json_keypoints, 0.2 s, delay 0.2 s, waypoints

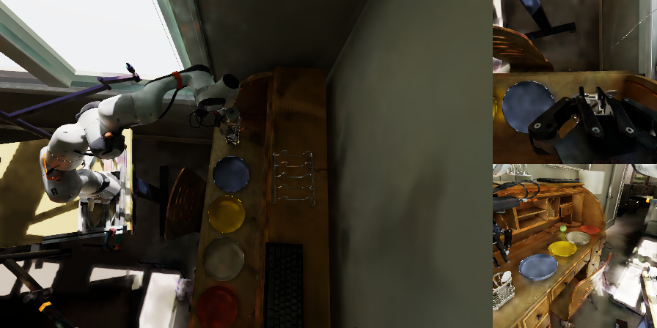R 651 221 227, -30 0 -95, 24 97 -7, 23. Camera 739 -320 1270, 3 28 -96, 99 -13 0
{"arm": {"points": [686.7, 220.6, 341.8, 645.5, 200.5, 228.9, 655.8, 241.8, 225.9]}}

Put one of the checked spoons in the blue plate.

{"arm": {"points": [692.1, 214.7, 315.4, 648.3, 181.1, 203.2, 664.8, 249.2, 198.4]}}
